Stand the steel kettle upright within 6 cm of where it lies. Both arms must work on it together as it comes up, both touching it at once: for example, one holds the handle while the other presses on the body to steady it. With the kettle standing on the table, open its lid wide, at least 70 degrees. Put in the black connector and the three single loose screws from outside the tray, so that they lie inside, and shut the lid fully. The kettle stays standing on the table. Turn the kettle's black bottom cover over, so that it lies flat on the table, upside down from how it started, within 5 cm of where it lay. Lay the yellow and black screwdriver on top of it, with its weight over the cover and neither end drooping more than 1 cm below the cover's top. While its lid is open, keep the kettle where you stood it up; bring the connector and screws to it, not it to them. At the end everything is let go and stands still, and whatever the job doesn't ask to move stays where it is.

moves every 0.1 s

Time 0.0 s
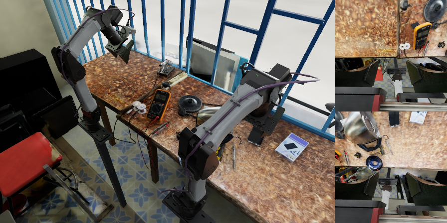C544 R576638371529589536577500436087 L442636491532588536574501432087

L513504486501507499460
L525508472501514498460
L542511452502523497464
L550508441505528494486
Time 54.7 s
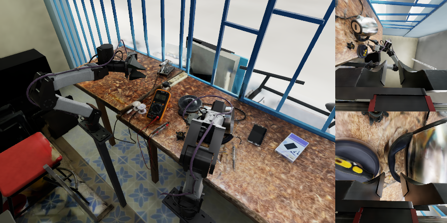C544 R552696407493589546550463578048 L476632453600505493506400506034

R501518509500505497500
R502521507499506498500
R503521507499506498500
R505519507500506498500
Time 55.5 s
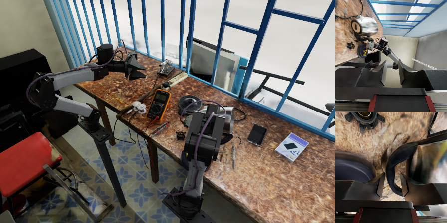C544 R550707413494588546551463578048 L476632453600505493506400506034

R499509500500503501500
R500504498500503501500
R500503497
R500503496499503501500
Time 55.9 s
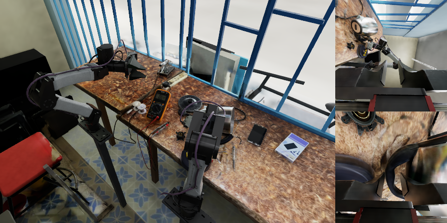C544 R550708414494588547551462577048 L476632453600505493506400506034

R500503496499503501500
R500503496499503501500
R500503496
R500503496
R500503496
R500503496
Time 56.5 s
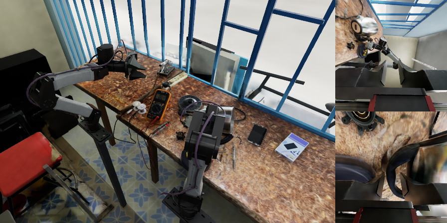C544 R550709413494588547553463576048 L476632453600505493506400506034

R501501498
hold
hold
hold
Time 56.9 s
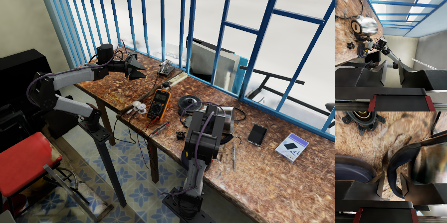C544 R550709413494588546553463576048 L476632453600505493506400506034

R501499500500500499460
R501500500500500499460
R501500500500500499469
R502499500500500499470
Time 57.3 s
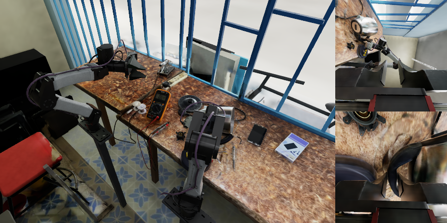C544 R550709413494589546554464576031 L476632453600505493506400506034

R502499500500500499470
R502499500500500499470
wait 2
R505486507504499497490
R507472514508499495490
R510454524513500493490
R513437534519501491490
R513430538521502490490
R514425543524502489490
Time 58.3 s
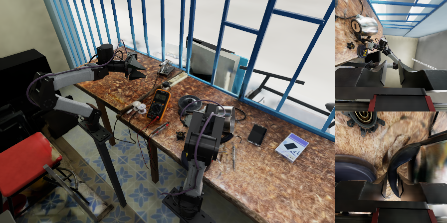C544 R549706413495589546554464576030 L476632453600505493506400506034

R512435547523507490490
R508444552523511491490
R503448554522517492490
R500451555522522493490
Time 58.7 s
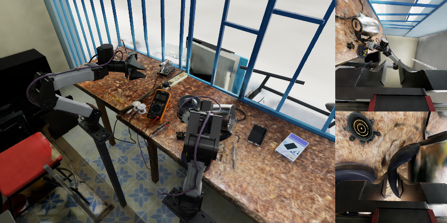C544 R546704416500588547560463570030 L476632453600505493506400506034

R500456553519527494490
R500462549516531494490
R502463548515534494490
R503464545514536494490
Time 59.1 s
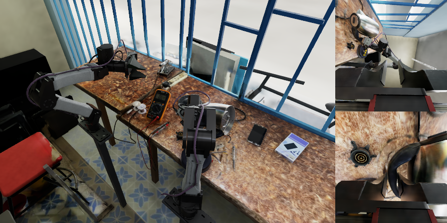C544 R540704423511589544575463554030 L476632453600505493506400506034

R504465542514537493490
R506466539513537492490
R509467535512535491490
R511468532511533491490
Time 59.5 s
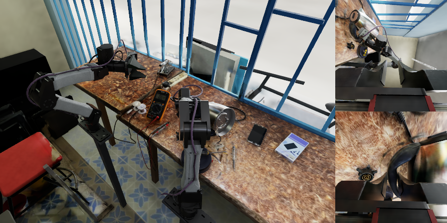C544 R536704430524589539588464530030 L476632453600505493506400506034

R513469527510530490490
R514469523509527489490
R515473518507521489490
R515477514506516489490
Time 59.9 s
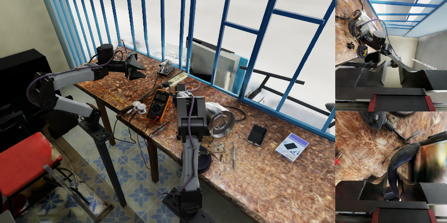C544 R534704434531589534593464510030 L476632453600505493506400506034

R514488510505511491490
R512497508505507492490
R509501507504504493490
R507504505503503494490
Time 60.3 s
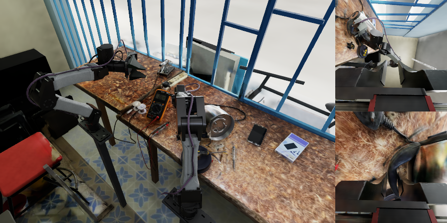C544 R534707434532589532593465504030 L476632453600505493506400506034

R506507503501502496490
R504511500499501497490
R504510500
R504508499
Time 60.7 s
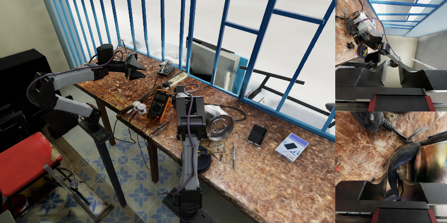C544 R534707435533589532593464503030 L476632453600505493506400506034

R503507499
R503507499
R504507499
R503507499
R503507499
R503507499
R503507499
R503507499
R504506499
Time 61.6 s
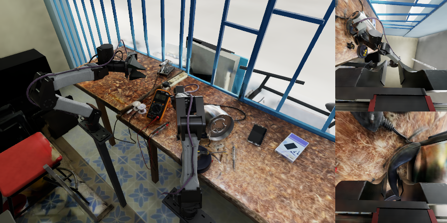C544 R534708435534588532593463503030 L476632453600505493506400506034

R503505499
R502504498
R501503498
R502503498
R502503498
R502503498
R501503498
R501503498
R501503498
R501502498
R500502498
R500502498
R500502498
R501502498
R501502498
R500502498
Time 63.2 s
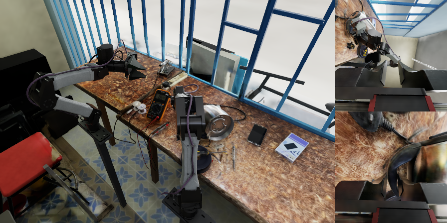C544 R535708435535588532592462503030 L476632453600505493506400506034

R500502498499499501517 L500500500500501500513
R500502498499500501517 L500500500500500500513
R500502498499499501515 L501500500500501500508
R500500498
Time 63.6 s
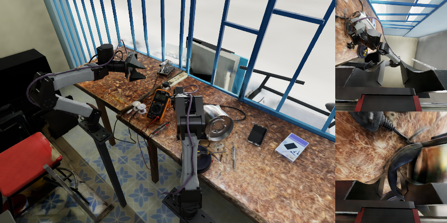C544 R535709435535588531592462503046 L476632453600505493506400506047

R499499498
R500499498
R500499498
R500499498
R500499498
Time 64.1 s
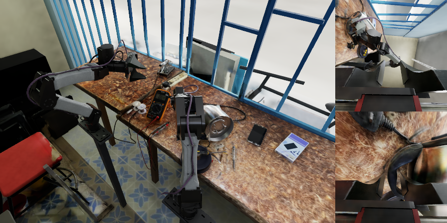C544 R535709435535588531592462503046 L476633453600506493506400506047

R495489494 L500498499
R491479491 L499497499
R486463485 L499497499
R482447480501500501500 L500497499
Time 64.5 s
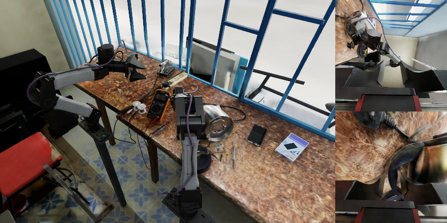C544 R533709433535589530592462505046 L476633453600506493506400506047

R482424479510501505500 L509506497501500506500
R487405483519503508500 L518514495502501513500
R497397485528505513500 L529527493502500522500
R501401486532506517500 L536539495503499529500
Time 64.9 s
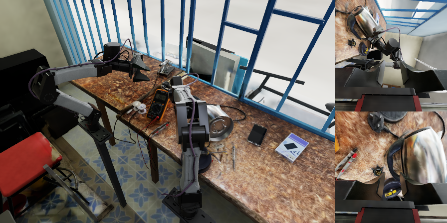C544 R530684430530584545595468498046 L483635450598516487517402506047

R509412486532507520500 L538550496504497535500
R514418492534507523500 L537555498505496537500
R531438497527509529500 L534556498506496538500
R546455501521510534500 L531555498506496539500
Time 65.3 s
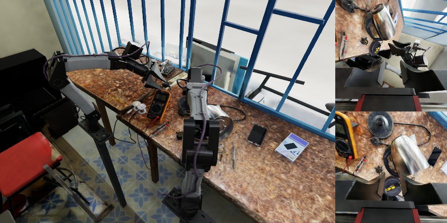C544 R541665426520575563597491479046 L498647447587547486548412504047

R559472504514510538500 L530554497507497539500
R561476508512508540500 L528554497507498539500
R556481510510505542500 L526556495506498540500
R552486506508504543500 L523557495506499540500
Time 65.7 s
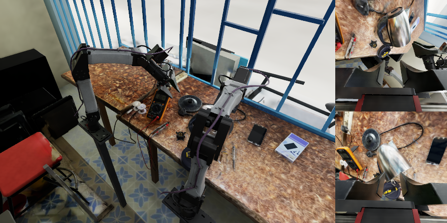C544 R570664427507575566588527461046 L514660444566574488574433501047

R549486503507504543500 L523565490505499537500
R547485502507505544500 L523572485505499533500
R533495502507506544500 L516574485503498527500
R519507501505508544500 L513570488503498520500
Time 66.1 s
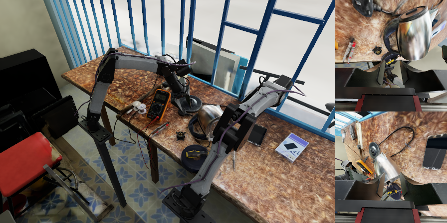C544 R595668428488570570566558452046 L526680439544589488589455497047

R499525502503510545500 L508559495503497514500
R490533507503513543500 L510549500503497508500
R483534516503509535500 L509530502503498504500
R484533525504506526500 L506516502503498501500
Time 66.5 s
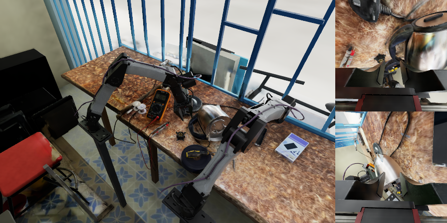C544 R595685429472566570532575443046 L528694437537592489593463498047

R486527532506501516500 L502508501503499501500
R481522534506497510500 L500506501
R478517534507494506500 L497507500502499503500
R477516533507493505500 L496507500502499503500
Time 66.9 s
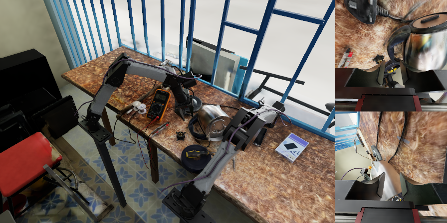C544 R590698437465563570527578443046 L529694438539592490592461498047

R485505524506495504500 L496507500502500503500
R492495515506497503500 L496507499502500503500
R498483509506498502500 L496508499502500504500
R500477508507498501500 L495508500502500504500
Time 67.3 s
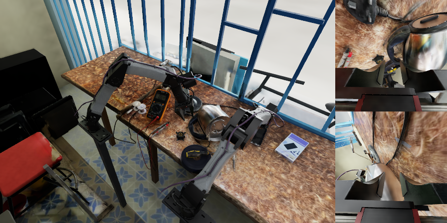C544 R587704440463563568527578443046 L529694438539592490592461499047

R500477507507498502500 L495508499502500504500
R499479506506499502500 L495508500502500504500
R498481505506499503500 L495508499502500504500
R498481505506499503500 L495508499502500504500
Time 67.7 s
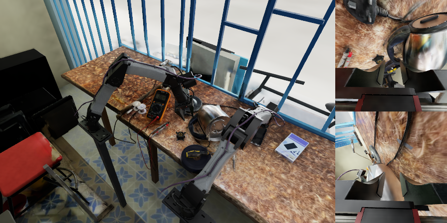C544 R588703441463562569527578444046 L529694438539592490592461499047

R497481505505498503500 L495508499502500504500
R497482504505498503500 L495508500502500504500
R497481504505498503500 L495508499502500504500
R497482504505499503500 L495507499502500504500
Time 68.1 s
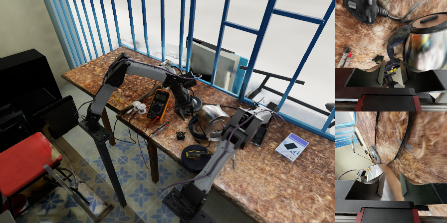C544 R588703441463562569528578444046 L529694438539592490592461498047

R497482504505499503500 L495507500501500504500
R496482504505499503500 L495507500501500504500
R496482504505498503500 L495507500501500504500
R496482503505498503500 L495507500501500504500
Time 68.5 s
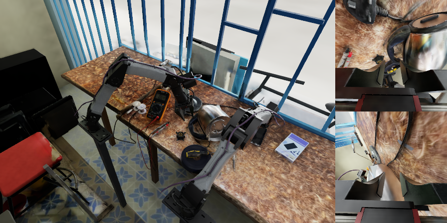C544 R588703441464562570528579445046 L529694438539592490592461498047

R496482503505498503500 L495507500501500504500
R496482503504499504500 L495507500501500504500
R496482503504499504500 L495507500501500504500
R496482503504498504500 L495506500501500503500
R496482503505498503500 L496504499
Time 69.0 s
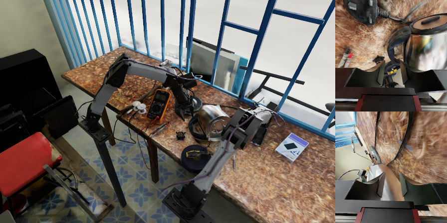C544 R588703441464562570528579445046 L530695438538592491592462498047

R496482503505498503500 L496503499
R496483503504498504500 L496503499
R496483503504498504500 L496503499
R496482503504499504500 L496503500
R495483503504499504500 L496503499
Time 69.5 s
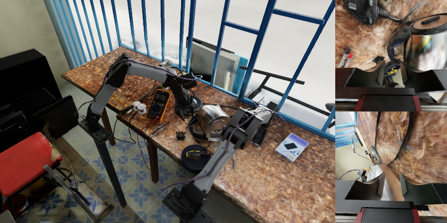C544 R588703442464562570528579445046 L530695438538592491592462498047

R495483503504498504500 L496502499
R492483502504497504460 L502506498500498500500
R489482501504496504460 L508508497501497498500
R486482500504495504472 L510515494501497498500
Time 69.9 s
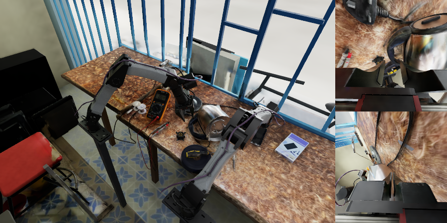C544 R588703442464562570528579445002 L530695437538592492592461499047

R483481499504493504500 L511521493500496498500
R483481499504494504500 L509525494500496499500
R484481500504494504500 L507527497500496500500
R486481501504495504500 L507525499500497500500
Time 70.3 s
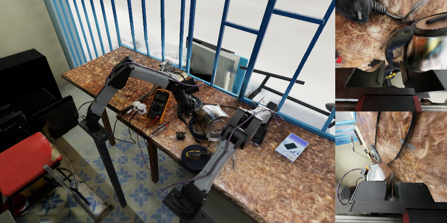C544 R587703441462561569529579446000 L533701435539592493592461501047

R487481500504496504500 L509522500
R488481500504496503500 L510519501500498498500
R488481501504496503500 L512516500501499497500
R488481500504496504500 L511509500501499497500
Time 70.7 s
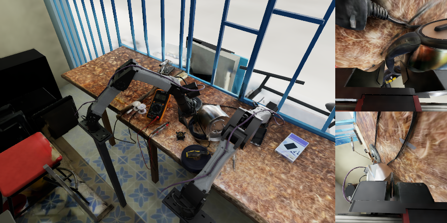C544 R587703441462561569529579446000 L535706435538592493592462502047

R488481500504496504500 L509505500501499497500
R488481500504496504500 L501505500500499500500
R489481500504496503500 L495507500500499502500
R489481501504496503500 L495507500
R489481500504496504500 L495507500
R489481500504496504500 L495507500
R489481500504496504500 L495507500
R489481501504496503500 L495507500
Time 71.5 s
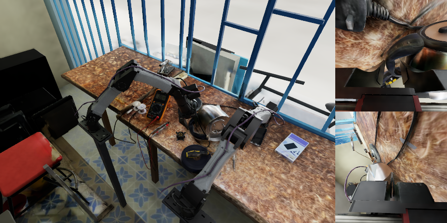C544 R587703441462561569529579446000 L535708435538592494593462502047

R489481501504497503500 L495506500
R489481501504497504500 L497504500
R489482500503497504500
R489481500503497504500
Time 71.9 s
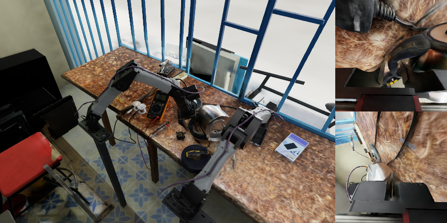C544 R587703441462561569529579446000 L534709435536593494593464502047

R489481500503497504500
R489481501503497504500
R489481501504497503500
R491482501504497503500
R492483501503497502500
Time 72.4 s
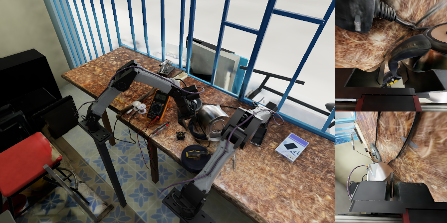C544 R586702441460561569529580447000 L534710435536593494593464502047

R492483501503497502500
R493483501503497502500
R493483501504497502500
R494483501504498502500
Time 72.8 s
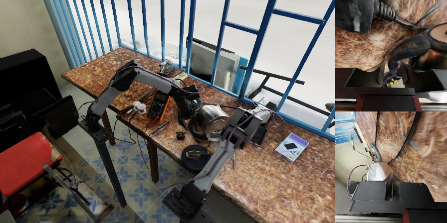C544 R586702441460560569528580447000 L534709435537593494593463502047

R494483502504498501500
R494483502504498501500
R494483501503498501500
R494483501503498502500
R494483501503498502500
R494483501503498501500
R494483502504498501500
R493486501504498501500
R491489501504498501500
R491488501504498501500
R491484502504499500500
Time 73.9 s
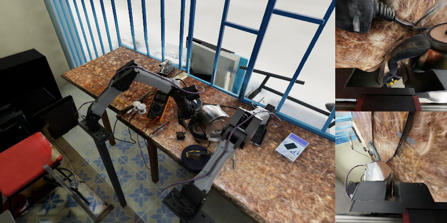C544 R584705440458561568527579445000 L534709435537593494593463502047

R492479503505499499500
R491477502505500500500
R492472503505500499500
R494467504506500498500
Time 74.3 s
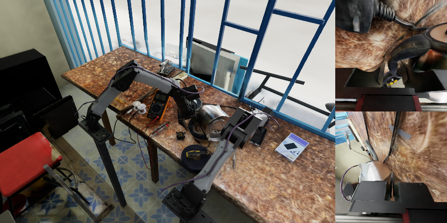C544 R581708438457561566525579443000 L534709435537593494593463502047

R494464505507500497500
R494465504507500497500
R494467504506500497500
R494468504506500498500
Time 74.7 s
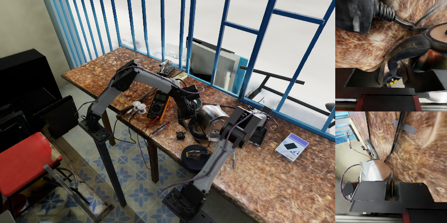C544 R580707438458561567526579444000 L534709435537593494593463502047

R492469503505500498500
R491469502505500498500
R490469502505500498500
R492469504505500498500
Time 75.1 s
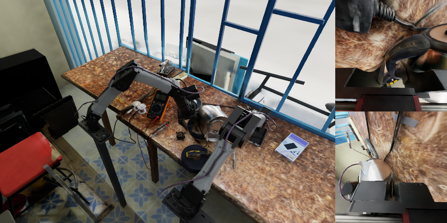C544 R579707437459561567525579444000 L534709435537593494593463502047

R494469505505500498500
R495469506505499498500
R496470505505499498500
R496470505505499498500
R496470505505499498500
R496470505505499498500
R496470505505499499500
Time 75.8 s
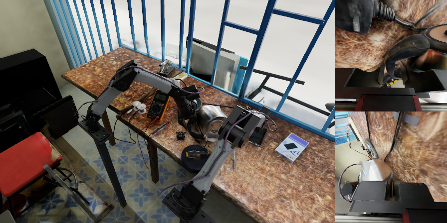C544 R578707437459561568526579444000 L534709435537593494593463502047

R496470505505499498500
R496472505505499499500
R496475504504499499500
R496477503504499500500
